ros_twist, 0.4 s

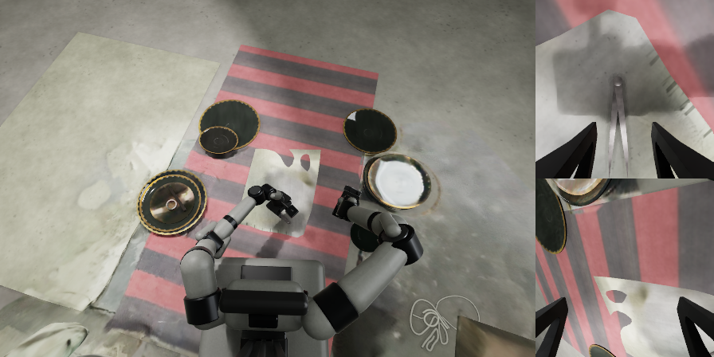R 426 -329 243, 56 -26 -79, -71 34 -62, 87. L 413 -69 87, -28 -27 -92, -71 70 0, 43. Camera -25 -8 1389, 43 1 -90, 3 -100 0

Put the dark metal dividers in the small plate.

right_twist: {linear: {x: 0.000, y: 0.000, z: 0.000}, angular: {x: 0.00, y: 0.00, z: 0.00}}
right_gripper: {position: 0.088}
left_twist: {linear: {x: 0.002, y: -0.001, z: -0.032}, angular: {x: 0.00, y: 0.00, z: 0.00}}
left_gripper: {position: 0.044}
